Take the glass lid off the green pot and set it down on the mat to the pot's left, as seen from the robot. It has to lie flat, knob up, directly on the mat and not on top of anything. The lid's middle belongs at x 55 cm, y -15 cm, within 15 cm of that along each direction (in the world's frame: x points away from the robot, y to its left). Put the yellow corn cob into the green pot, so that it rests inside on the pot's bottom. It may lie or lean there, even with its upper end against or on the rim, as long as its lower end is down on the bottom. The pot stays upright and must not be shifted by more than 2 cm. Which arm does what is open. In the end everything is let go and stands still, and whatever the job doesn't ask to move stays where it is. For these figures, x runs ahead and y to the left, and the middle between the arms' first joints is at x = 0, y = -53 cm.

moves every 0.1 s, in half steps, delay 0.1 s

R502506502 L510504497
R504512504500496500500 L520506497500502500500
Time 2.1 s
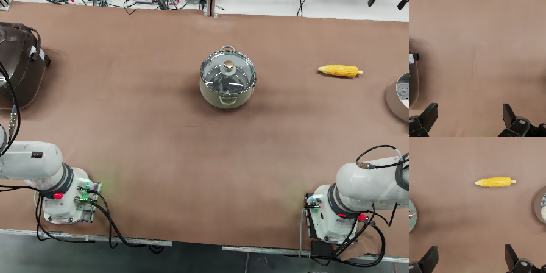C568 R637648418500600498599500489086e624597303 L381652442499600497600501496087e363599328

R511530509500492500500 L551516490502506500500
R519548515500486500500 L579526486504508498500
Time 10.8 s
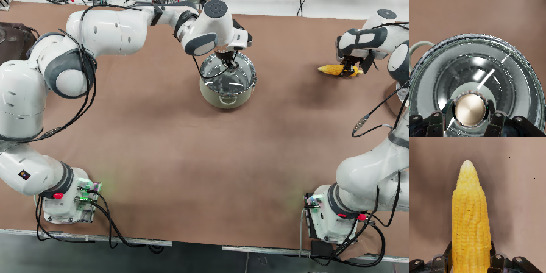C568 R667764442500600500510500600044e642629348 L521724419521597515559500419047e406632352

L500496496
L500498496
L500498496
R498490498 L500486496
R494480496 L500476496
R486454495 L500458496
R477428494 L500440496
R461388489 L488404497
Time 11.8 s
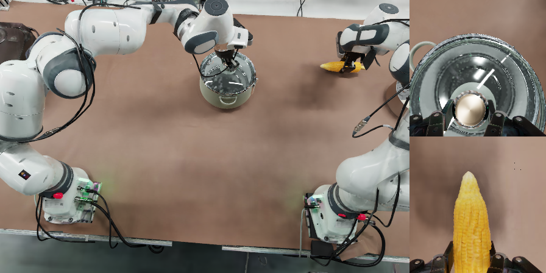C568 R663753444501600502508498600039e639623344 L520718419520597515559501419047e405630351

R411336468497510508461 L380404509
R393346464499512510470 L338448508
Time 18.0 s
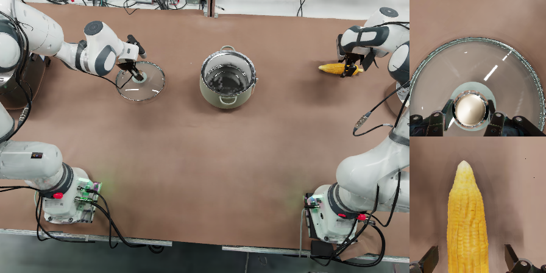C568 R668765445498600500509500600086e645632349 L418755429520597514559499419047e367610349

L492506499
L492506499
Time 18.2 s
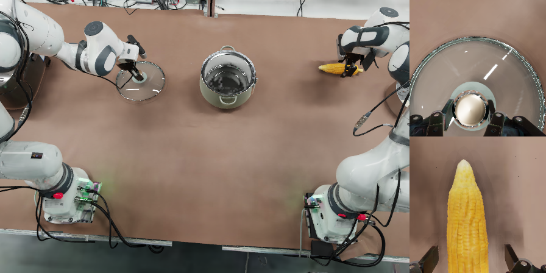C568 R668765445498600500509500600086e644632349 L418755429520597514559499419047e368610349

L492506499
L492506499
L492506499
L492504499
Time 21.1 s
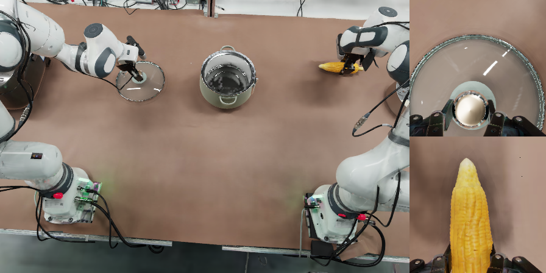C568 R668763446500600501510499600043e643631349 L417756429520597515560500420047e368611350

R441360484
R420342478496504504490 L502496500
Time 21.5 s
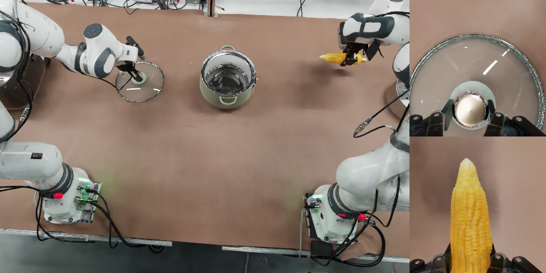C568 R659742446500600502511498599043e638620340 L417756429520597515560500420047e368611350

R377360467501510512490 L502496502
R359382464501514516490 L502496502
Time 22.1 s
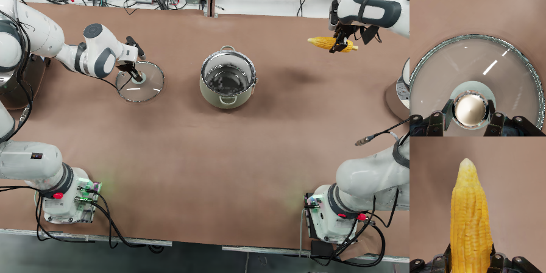C568 R632718441494600505520496598043e629607326 L417756429520597515560500420047e368611350

R323462463501518520490 L504496502
R321478465503518520490 L504496504
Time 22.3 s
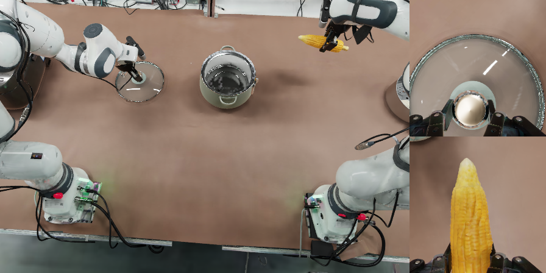C568 R619715438491599505524497597043e626605323 L417756429520597515560500420047e368611350

R321486471505518520490 L504496504
R322494473506520522490 L504496504
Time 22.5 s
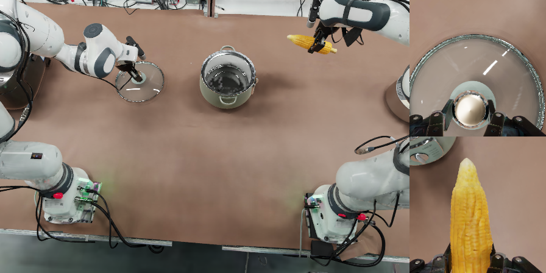C568 R603713435487599507530497595043e622603320 L417756429520597515560500420047e368611349

R322496473506520522490 L504496504
R322496475506520522490 L504496504
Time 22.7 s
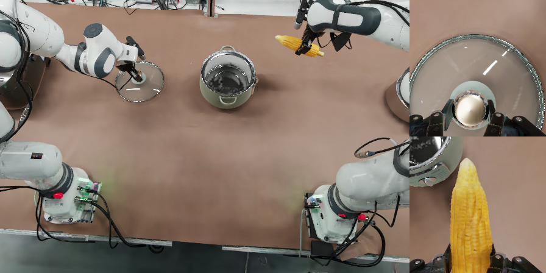C568 R589714433483598509535497594043e620602318 L417756429520597515560500420047e368611349

R322494477505520520490 L504496504
R322492477505518520490 L504496504
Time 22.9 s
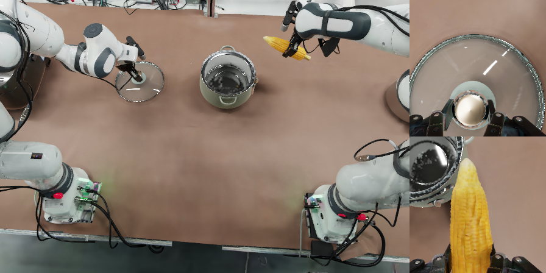C568 R576715431480597511539497592043e617602318 L417756429520597515560500420047e368610349

R322492477505518520490 L504498504
R322492479505518520490 L504498504
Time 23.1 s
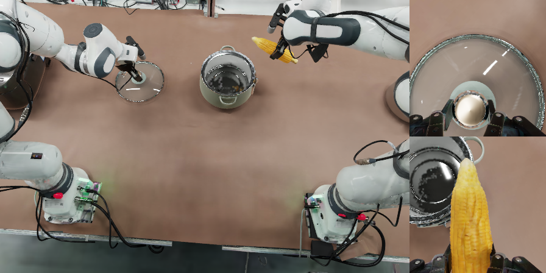C568 R567715429479597513542497591043e616602317 L417756429520597515560500420047e368610349

R320496481503518520490 L504500504
R320500485503516518490 L504500502
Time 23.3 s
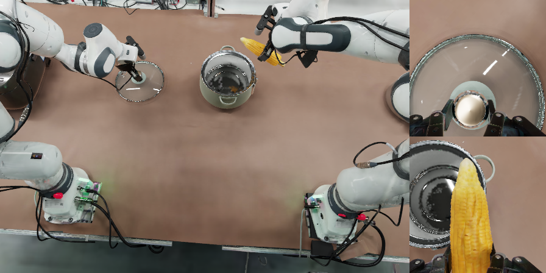C568 R554715426476596516546497589043e613602317 L417756429520597515560500420047e368610349

R321504489503514516490 L504500502
R337506496501510514490 L504500502
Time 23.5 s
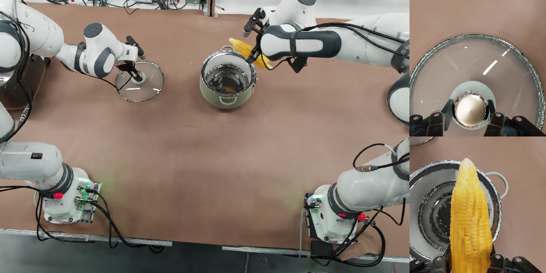C568 R538715422473594519551497586043e610603317 L417756429520597515560500420047e368610349

R350504505501508512490 L504500502
R387502516501506510490 L502500502
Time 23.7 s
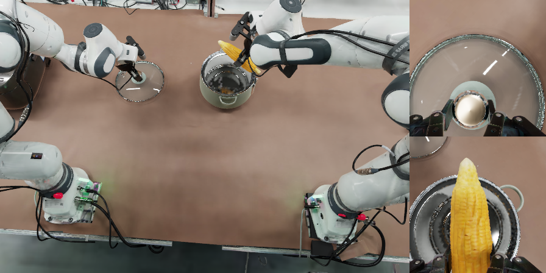C568 R530715420472594520553498585043e608604318 L417756429520597515560500420047e368610349

R416500524501504508490
R448500528500502506490
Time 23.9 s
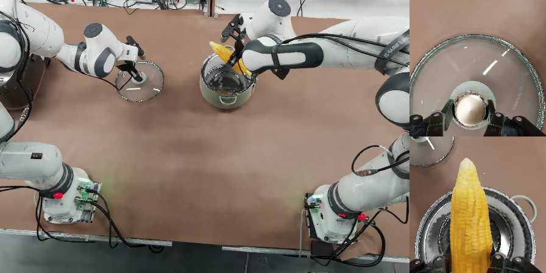C568 R522716418470593520554499584043e606605320 L417756429520597515560500420047e368610349

R468498530
R478496530
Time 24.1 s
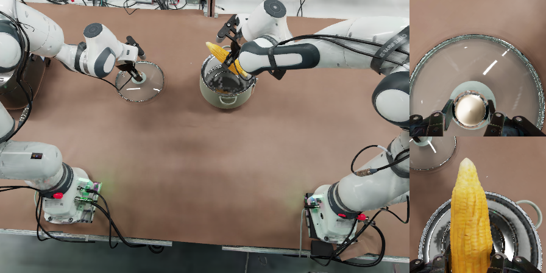C568 R519716419470593520554499584043e605606321 L417756429520597515560500420047e368610349

R480494528
R480494526
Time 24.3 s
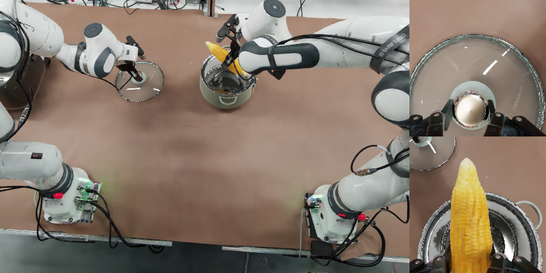C568 R519716419470593521554499584043e605606321 L417756429520597515560500420047e368610349

R480494526
R481496521
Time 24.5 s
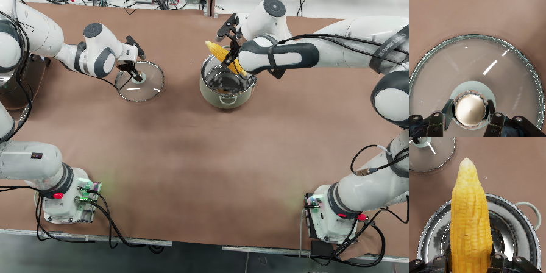C568 R518716420469593521554499584043e605606322 L417756429520597515560500420047e368610349

R487500515
R491502509
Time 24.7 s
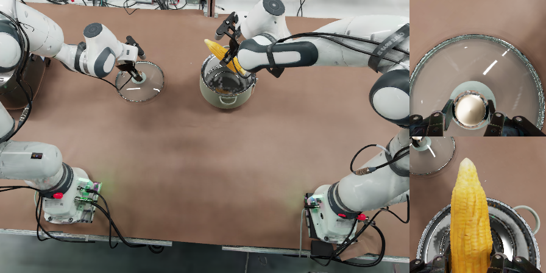C568 R517715421468593521554499584043e604607323 L417756429520597515560500420047e368610349

R494500506
R494498506
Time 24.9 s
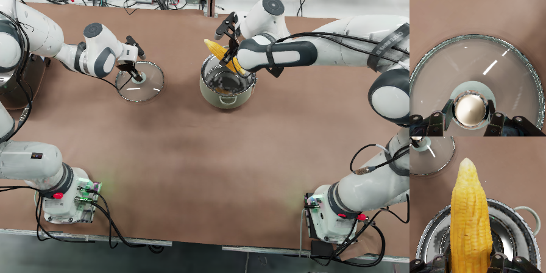C568 R517716421468593521554500584043e604607323 L417756429520597515560500420047e368610349

R494496506
R494496506
R494498506
R494498504
R496498504
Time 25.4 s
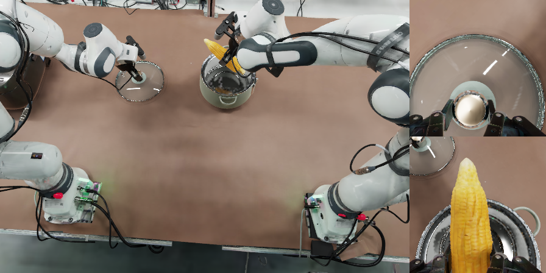C568 R517716422468592521554499584043e604607323 L417756429520597515560500420047e368610349

R496500502
hold
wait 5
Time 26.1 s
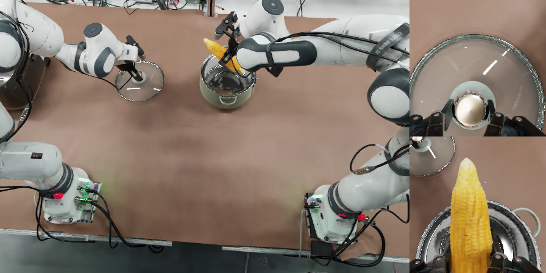C568 R517715422468592521554499584043e604607324 L417756429520597515560500420047e368610349

hold
hold
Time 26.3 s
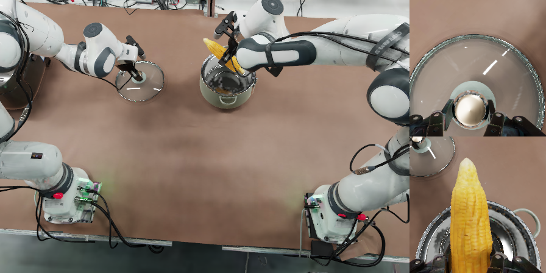C568 R516715422468592521554500584043e604608324 L417756429520597515560500420047e368610349

hold
hold
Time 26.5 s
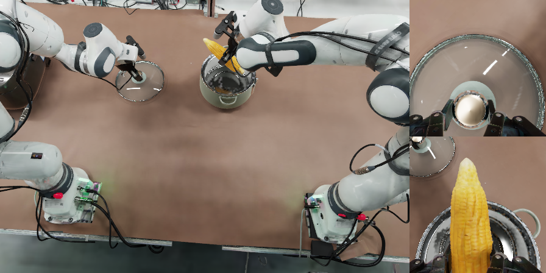C568 R516716422468592521554500584043e604608324 L417756429520597515560500420047e368610349

hold
R502504500 L519498507
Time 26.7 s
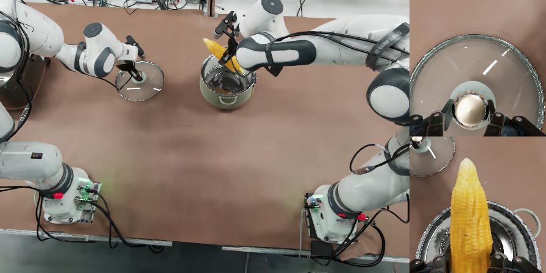C568 R516716422468592521554500584043e604608324 L417756429520597515560500420047e368610349

R504510500 L535496512
R508526499 L535496510498500500539
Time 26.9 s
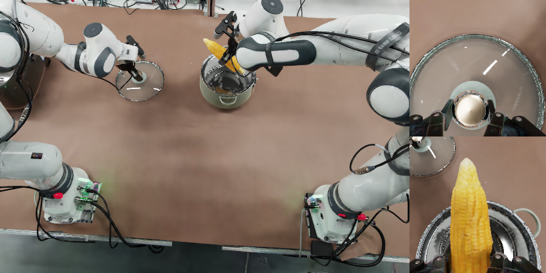C568 R516716422468593521554500584043e604608324 L418755430520597515560500420047e368610349

R512542497 L529500506498500500539
R516564497 L514504501496498502539
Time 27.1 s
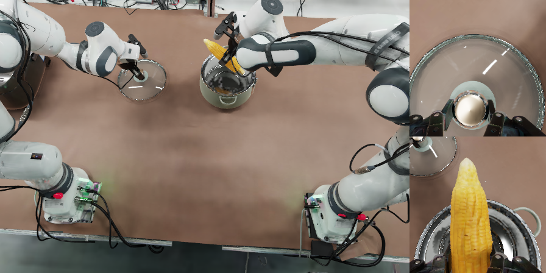C568 R517718422469593520554500584043e604608325 L421754431521596516559501419054e369611349

R520580497 L504508498496498502532
R520592495 L497514490494498502519
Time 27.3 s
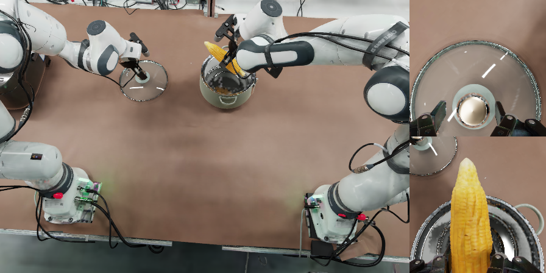C568 R518721422469593519555501584043e603609326 L422753432521596517559501419074e369611349

R520596493 L495518486494498504505
R518590493 L495508486494498504500
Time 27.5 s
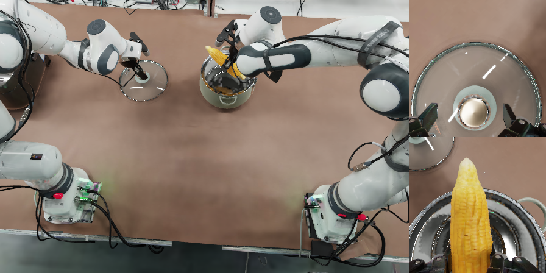C568 R519728422469593519555501583043e603611329 L422753432521596517559501420086e369611349

R516582493 L495498486494498504500
R512564493 L495468486494498504500
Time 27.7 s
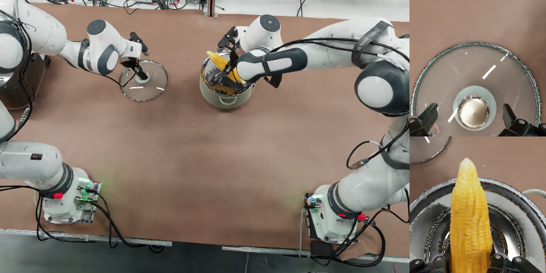C568 R521737422469593519555501583043e602614332 L422753432521596517559501420086e369611349

R510550495 L493440484492498505500
R508534495 L493404480492498505500
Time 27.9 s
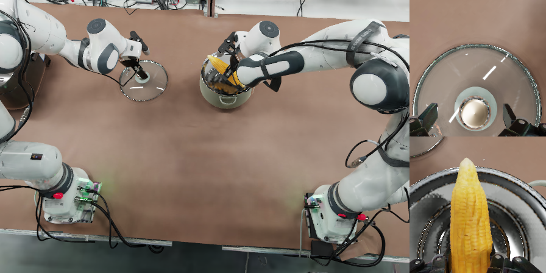C568 R521742421469593519555501583043e601616335 L423750433521596517559501419086e369609348

R506524496504498502490 L490380479494498502500
R506518496504498502490 L486378477494498502500
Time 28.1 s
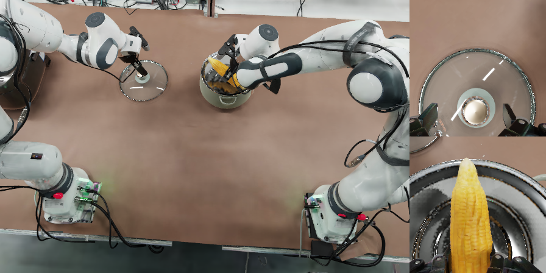C568 R521745421469593519556501583043e601617336 L423742434521596517560501420086e368606343

R506518496506496502490 L484386473494500502500
R506516496506496502490 L484420473494500502500
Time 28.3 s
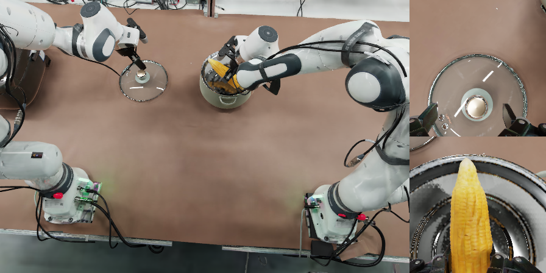C568 R521745421469593519556502583043e601618336 L423734433521596517560501420086e368603338

R506518496506498502490 L486448475494500502500
R506512496504498502490 L488482477494500502500
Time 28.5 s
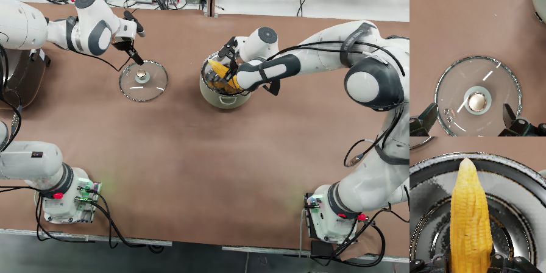C568 R521747421469593519555501583043e600618337 L422725433520596518560502420086e368600331

R504506496 L490504479492502501500
R504502496504498504490 L491514481492502501500
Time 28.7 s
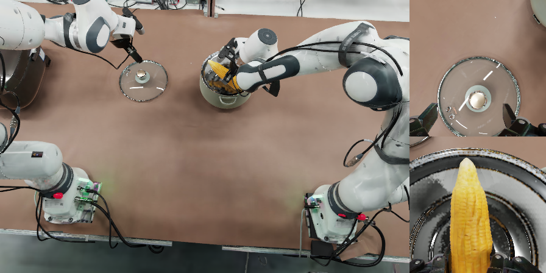C568 R522748421470593519555501583043e600619337 L422723433520596518560502420086e368600330

R504500496504498504490 L491516481492500501500
R504500496504498504490 L493514482494500500500
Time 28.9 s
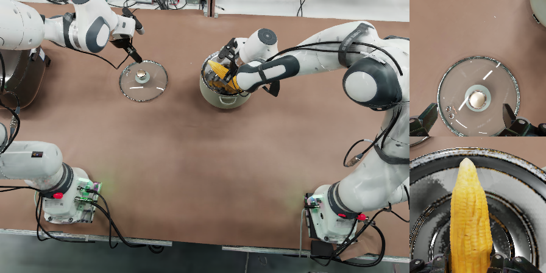C568 R522748421470593519555501583043e600619337 L422723433520596517560502420086e368600329

R504500496504498504490 L493514482494500500500
R504500496 L493514482494500500500
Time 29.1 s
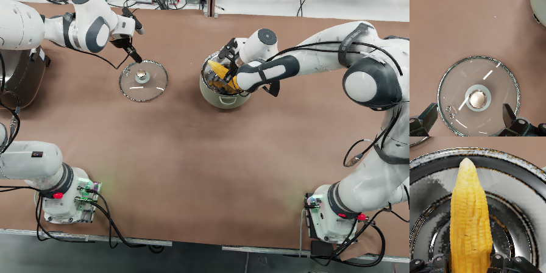C568 R521748421469593519555501583043e600619337 L422723433520596517560502420086e368600329

R506500496 L493514482494500500500
R506500496 L493514482494500500500
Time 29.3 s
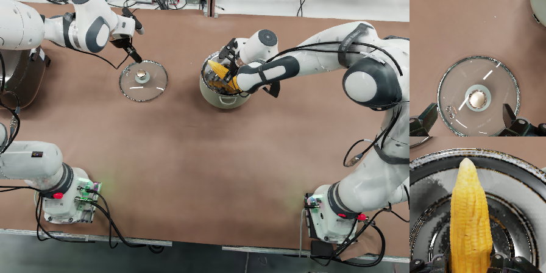C568 R521748421469593520555500583043e600619337 L422723432520596517560502420086e368600329

R506498496 L495512482494500500500
R504496496 L495508488
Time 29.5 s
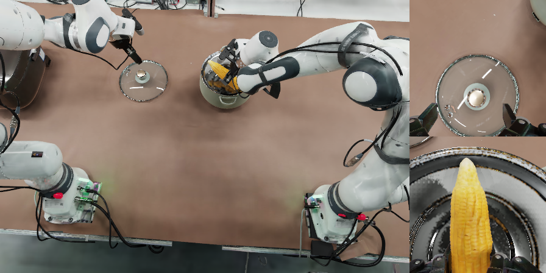C568 R522748421468593521555500583043e600619337 L422724431520597516560501420086e368600329

R504496496 L498504494
R504496496
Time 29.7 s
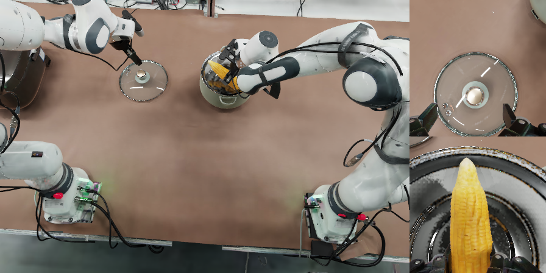C568 R522748421468593521555500583043e600619337 L421725431520597515560500420086e368600329

R504496496
R504496496
R504496496500498500534
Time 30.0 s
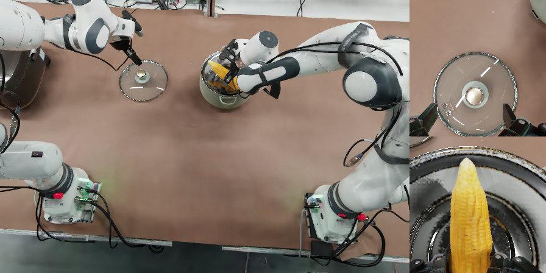C568 R522748421468593521555500584043e600619337 L421725431520597515560500420086e368600329

R504496498500500500534
R504496498500500500534
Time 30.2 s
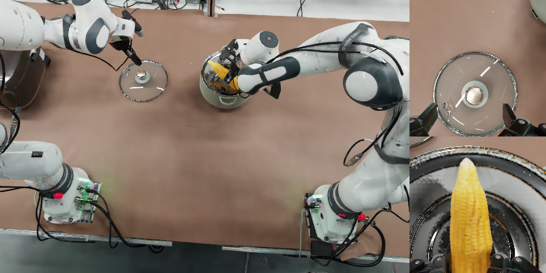C568 R522748421468593521554500584051e600619337 L421725430520597515560500420086e368600329

R502496498500500500527
R502496496500500500515
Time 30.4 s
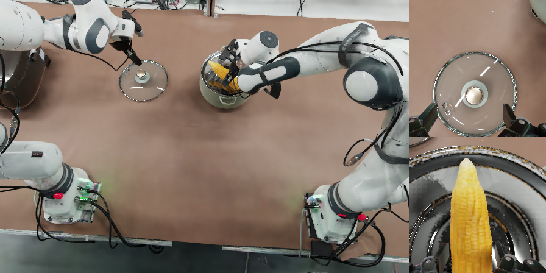C568 R522748421468592521554500584068e600619337 L421725430520597515560500420086e368600329

R502496496
R502496496
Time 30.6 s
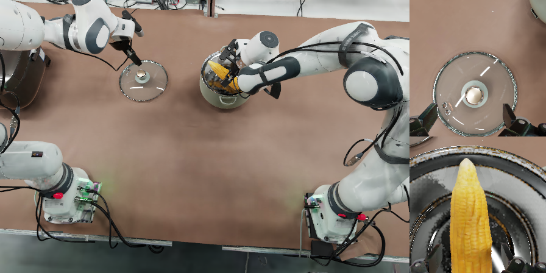C568 R522748421468592521554500584078e600619337 L421725430520597515560500420086e368600329

R502496496
R502496498
R502496498
R502496498
R502496498
R502496498
R506482496
R509470491
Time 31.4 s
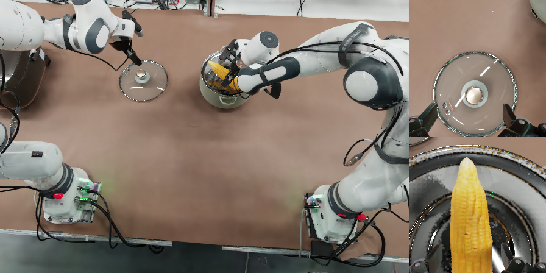C568 R522748421468592521554500584078e601619337 L421725430520597515560500420086e368600329

R521436484
R534408475
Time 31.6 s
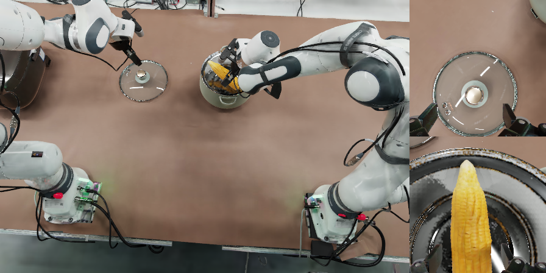C568 R522746421467592521554500584078e602617336 L421725430520597515560500420086e368600329

R548380466
R557360460
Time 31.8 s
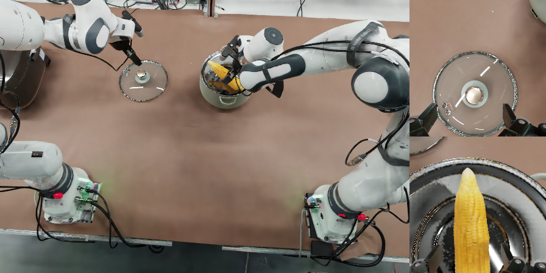C568 R524738420466592522555500584078e604613332 L421725430520597515560500420086e368600329

R559358456
R559364456498500494500
